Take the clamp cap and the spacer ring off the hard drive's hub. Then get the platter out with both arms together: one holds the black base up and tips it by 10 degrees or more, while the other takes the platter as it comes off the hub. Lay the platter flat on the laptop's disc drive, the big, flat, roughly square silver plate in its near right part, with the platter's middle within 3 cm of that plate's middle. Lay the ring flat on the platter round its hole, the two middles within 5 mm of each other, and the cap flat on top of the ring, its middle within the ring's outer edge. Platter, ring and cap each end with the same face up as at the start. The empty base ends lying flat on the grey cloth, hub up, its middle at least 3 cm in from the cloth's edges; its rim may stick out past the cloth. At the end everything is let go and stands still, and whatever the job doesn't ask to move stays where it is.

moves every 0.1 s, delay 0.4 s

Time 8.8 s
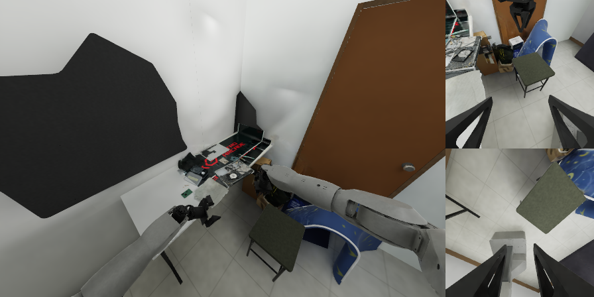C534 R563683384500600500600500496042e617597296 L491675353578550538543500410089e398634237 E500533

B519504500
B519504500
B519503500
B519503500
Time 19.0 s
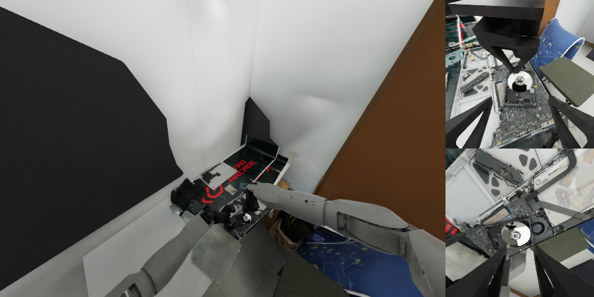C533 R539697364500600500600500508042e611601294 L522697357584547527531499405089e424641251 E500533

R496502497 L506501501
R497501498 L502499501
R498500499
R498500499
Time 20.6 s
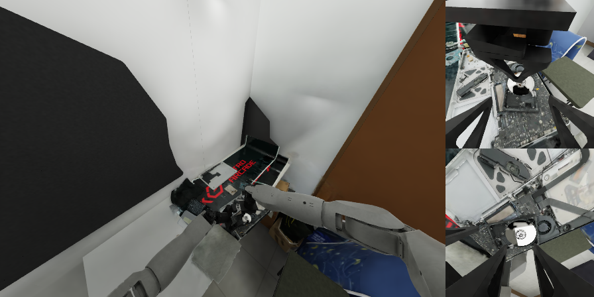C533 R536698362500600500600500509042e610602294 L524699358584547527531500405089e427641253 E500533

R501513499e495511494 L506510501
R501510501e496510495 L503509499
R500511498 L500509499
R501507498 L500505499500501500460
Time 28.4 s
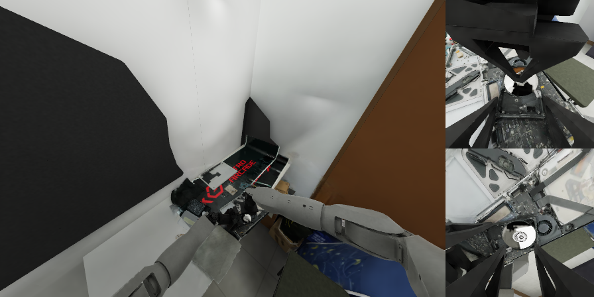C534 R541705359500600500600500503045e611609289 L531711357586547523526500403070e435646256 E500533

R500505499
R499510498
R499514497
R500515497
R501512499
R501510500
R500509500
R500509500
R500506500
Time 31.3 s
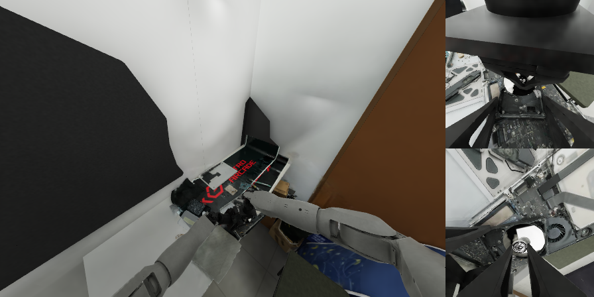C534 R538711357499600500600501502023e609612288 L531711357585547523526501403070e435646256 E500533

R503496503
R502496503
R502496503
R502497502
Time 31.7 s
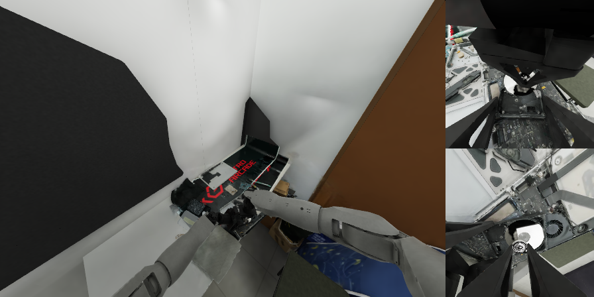C534 R539709357500600500600500503023e610611288 L531711357585547523526501403070e435646256 E500533

R501498501
hold
hold
hold
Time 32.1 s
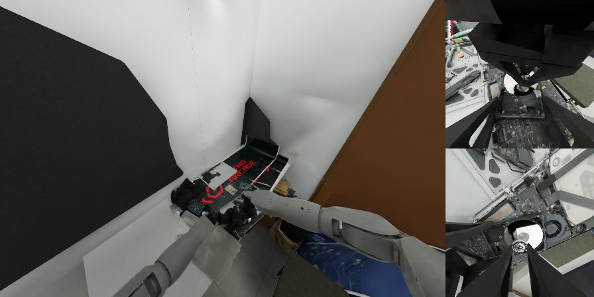C534 R539709358500600500600500503023e610611289 L531711357585547523526501403070e435646256 E500533

hold
R504498502 L497496499
R508497504 L493493498
R510496506 L487492497
R511496506 L481496495
R508502505 L469499495
R507509504 L464498493
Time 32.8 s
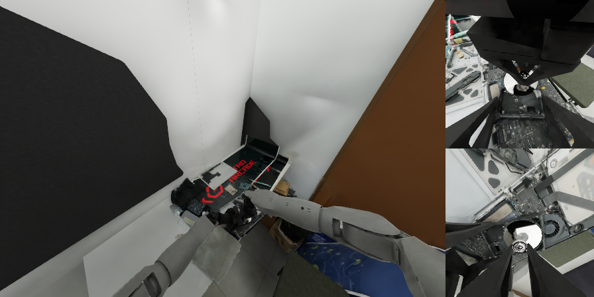C534 R540709358500600500600500503023e610611289 L532711357585547523526501403070e435646256 E500533

R504515502 L464496493
R502517500 L466495493
R497515497 L475492495504501501490
R496512496 L482491497508503501490
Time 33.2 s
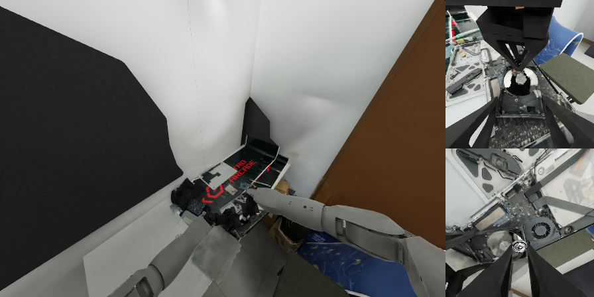C534 R543708360500600500600500503023e612610288 L525709355586547522525501403070e429646253 E500533

R497507498 L487490499510504502490
R499503500 L488489500511503503490
R499501500500500500520 L490487499512504502490
R499501499500500500520 L488488498511504502490
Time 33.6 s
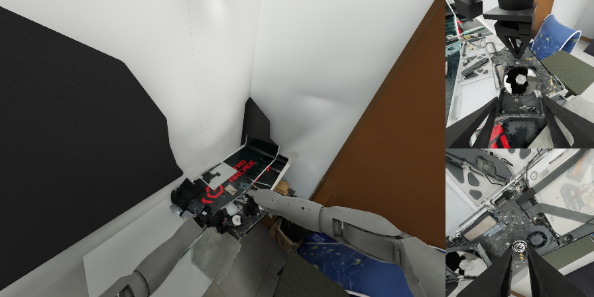C534 R545712361500600501600500502023e611611288 L514707352586547523524504403070e421644249 E500533

R499496499500500500512 L488491500509503503490
R498490500 L489490500509502502490
R498483500500500500518 L494493500506501501490
R496479499500500501518 L497497500
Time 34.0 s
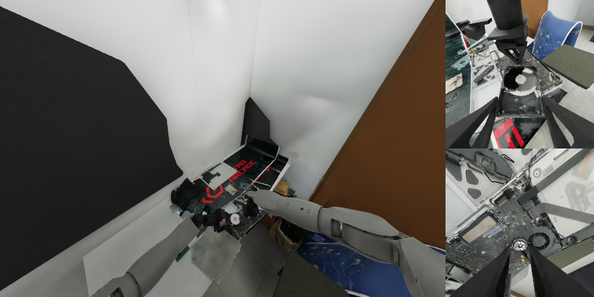C534 R545713361500600501600500502035e610612288 L511703352586545525518520404070e415642248 E500533

R497470501501500500510
R496464501 L498499501
R495474501 L498499501
R490480499502500501500
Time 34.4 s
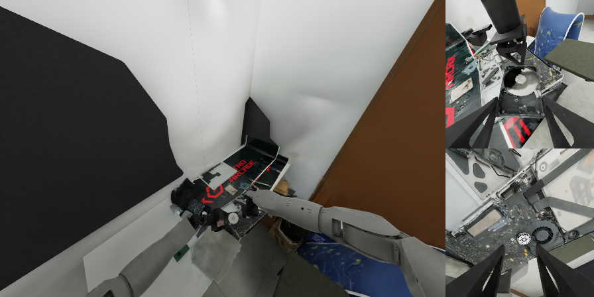C534 R543710359500600499600500503053e611611288 L508700352585545527515529406070e412641247 E500533

R484479495503499500500
R476483491508494500500
R467483495515491502500
R465492491515491503500e499515491
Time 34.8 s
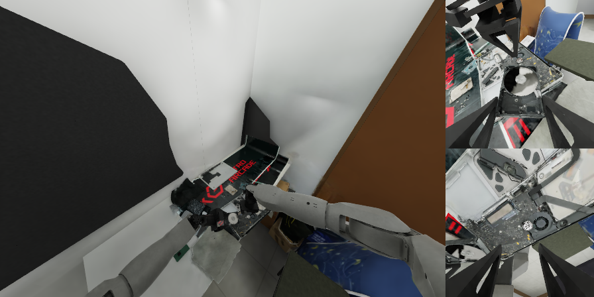C534 R540699360499600501600501503058e614606290 L508700352585545527514529406070e411640247 E500533

R469501485510492501500e496520489
R477511480506494500500
R488508487503497500500
R488502493503498501500
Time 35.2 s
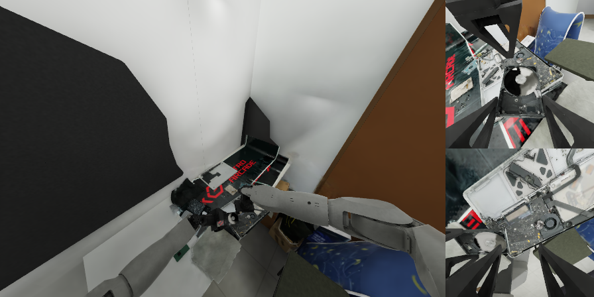C534 R530692358498599516599500512058e615602292 L508700352585545527515529406070e411640247 E500533

R486500497504498501500
R485500497504497501500
R486501495503497501500
R492501496e497506497
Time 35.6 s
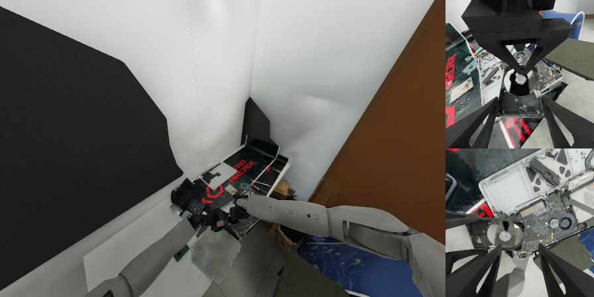C534 R524696352498597523598498518058e614608289 L508700352585545527515529406070e411640247 E500533

R494504496e496507496
R495507495
R493505497
R493504499
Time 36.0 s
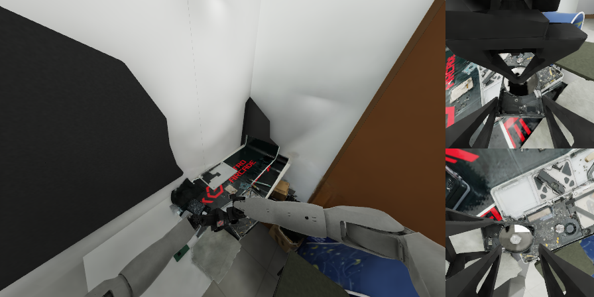C534 R519695353496596529598498521058e612608289 L508700352585545527515530406070e411640247 E500533

R495503499
R497502499
hold
hold
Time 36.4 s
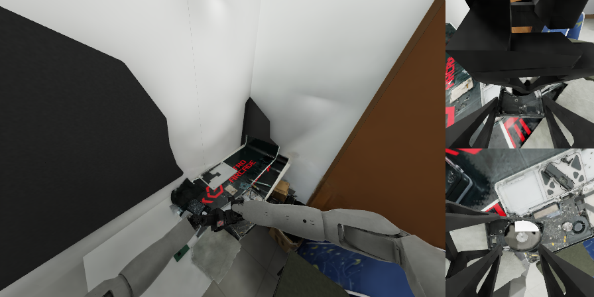C534 R516697351495596528598499522058e611611288 L508700352585545527515530406070e411640247 E500533

hold
hold
hold
hold
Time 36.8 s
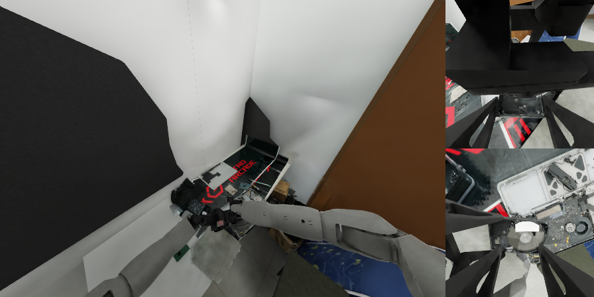C534 R515697351495596528597499522058e609611289 L508700352585545527515530406070e411640247 E500533

R499502502500501500500
R498505504500502500500
R497507504
R497506503500502501500
R498503502
R499503501
R499504502
R498505502
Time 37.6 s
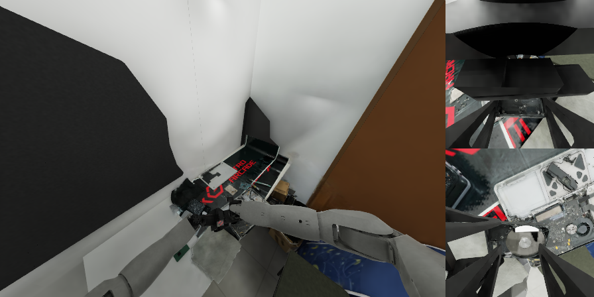C534 R515700352496596529598498520058e608612289 L508700352585545527515530406070e411640247 E500533

R498505501
R498502500
hold
L501498500
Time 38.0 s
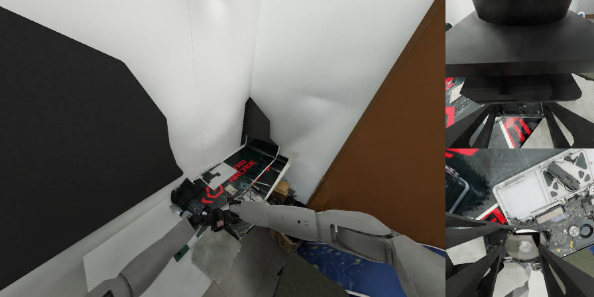C534 R515701353496596529598498519058e607613289 L508700352585545527515530406070e411640247 E500533

L501499499
L502499499
L501498500
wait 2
R503500500500500500493
R505500501500500500493
R507500501
R506499500
R509499501
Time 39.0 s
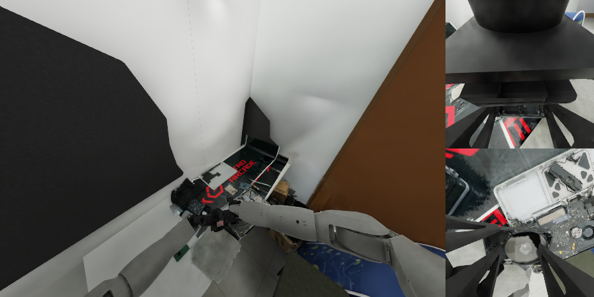C534 R514702353495596529598499519057e606613289 L507700352585545527515530406070e411640247 E500533

R510499502
R510499502
R511499503
R510499502
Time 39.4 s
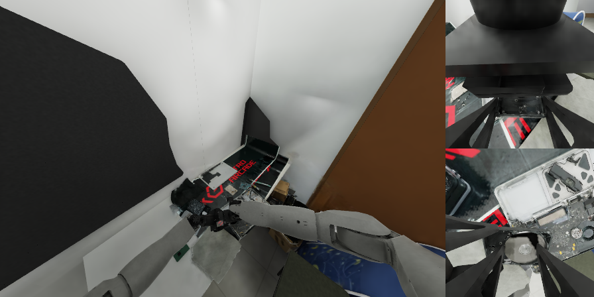C534 R514702354494595529598500519051e607613289 L507700352585545527515530406070e411640247 E500533

R509500502500500500500
R509499502499499501500
R509498502499499502500
R509497502500500502500
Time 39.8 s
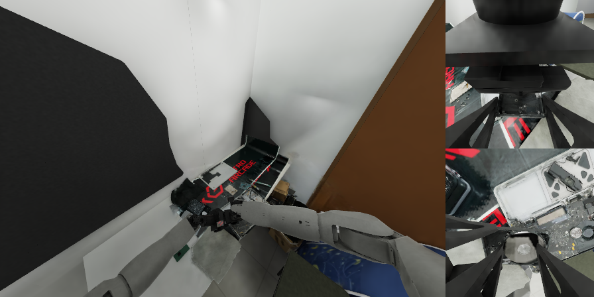C534 R515701353493595529598502519051e608613288 L508700351585545527514530406070e411640247 E500533

R508497501500499503500
R508497501499499504500e512502492
R508496501499499504500e512502491
R509499500499499504500
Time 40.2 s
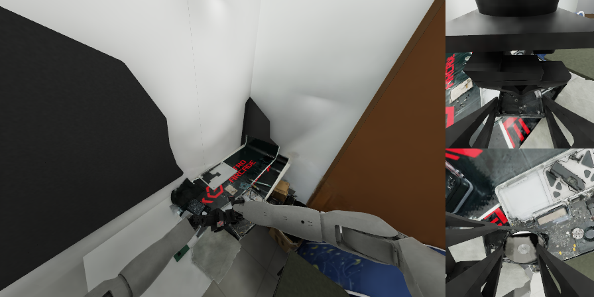C534 R516701353488595528598506521051e610612287 L508700351585545527514530406070e411640247 E500533

R509500499499499504500
R507499501500499503493
R505499500500499502493
R504499501500500501484
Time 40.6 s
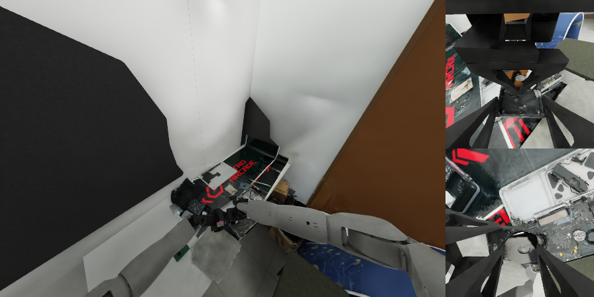C534 R516699353480594526596514523051e614613285 L508700351585545527514530406070e411640247 E500533

R503500501500500500488
R506501501500500498494
R508501503
R508501503e501503497
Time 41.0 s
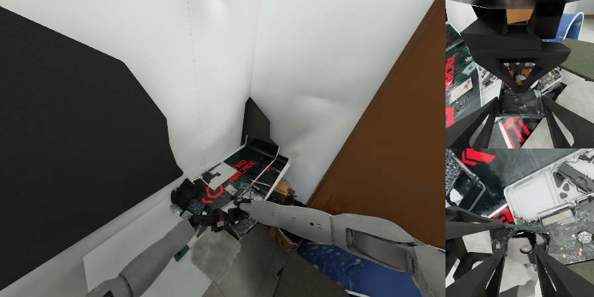C534 R515699353474593525595520525042e616612284 L508700351585545527514530406070e411640247 E500533

R508501503e501503497
R508504501
R508501503
R507501503
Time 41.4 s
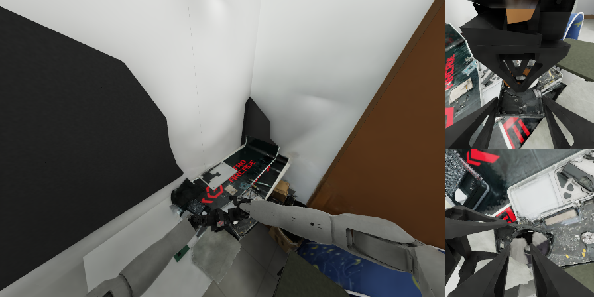C534 R514698352472593525594521526032e616612284 L508700351585545527514530406070e411641247 E500533

R507501502
R506501502
R506501502
R506501502499505500500
R506501501498508501500
R506503500498509501500
R505503500498509501500
R506503499498509503500
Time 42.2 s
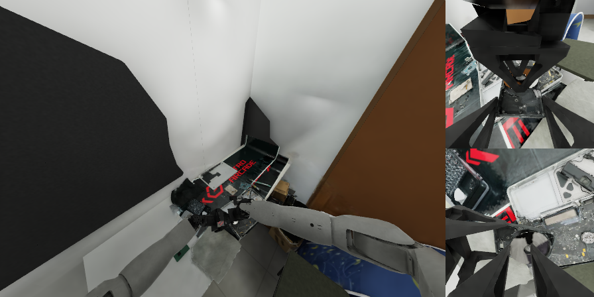C534 R514698352473593524595521525032e616614283 L508700351585545527514530406070e411641247 E500533

R506503500498509505500
R506503499499505505500
R506502500500501504500
R506502501500500504500
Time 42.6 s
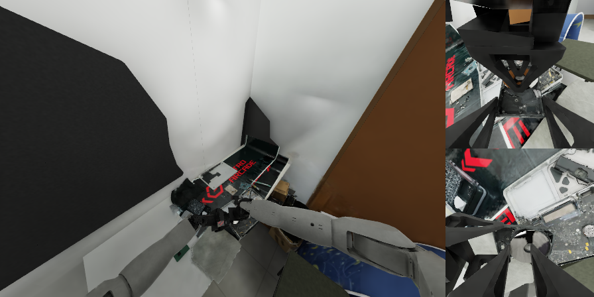C534 R515698352472593524596525513032e616615282 L509700351585544527514530406070e411641247 E500533

R506502502500500503500
R506502502
R506501502
R505501502500500500488
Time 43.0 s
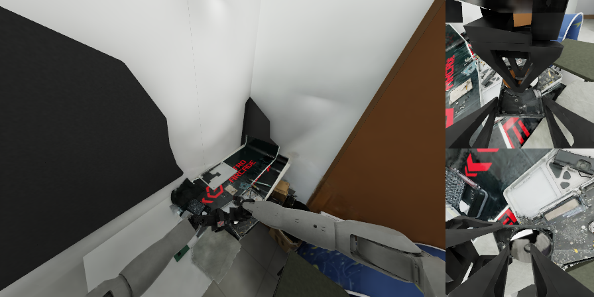C534 R515699352466591524594533508032e617616280 L509700351585545527514530406070e411641247 E500533

R506501502500500500488
R507502502501501499493
R508502503
R508503503
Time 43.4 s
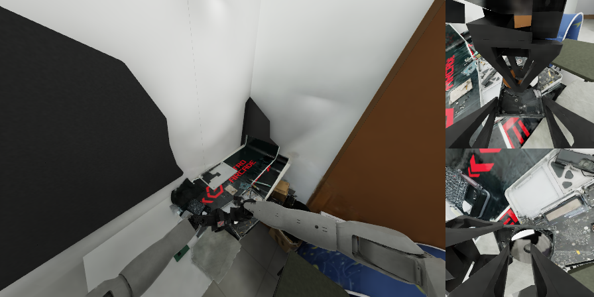C534 R514699352463590524593536509030e618616279 L509700351585545527514530406070e411641247 E500533

R508503502
R508502503500501498506
R508502503
R508502503
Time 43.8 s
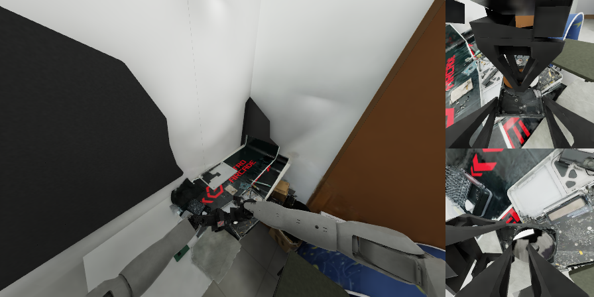C534 R514698352462590524593536509025e618616279 L509700351585544527514530406070e411641247 E500533

R508502503
R508502503
R508502503
R508502503
R508502503
R504501502
R500500501
R496499500
R493498499
R492492497
R492487496
R496483494
R501481494
